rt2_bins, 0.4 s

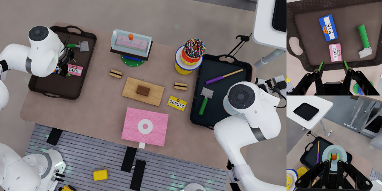R 504 -482 247, 29 -50 -82, -86 -51 0, 22. L 506 380 76, 0 2 -100, 100 -7 0, 73. Camera 232 -73 1048, 21 5 -98, 22 -98 0

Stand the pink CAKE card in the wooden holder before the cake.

0 128 128 128 128 128 128 254 132 134 123 125 128 137 44
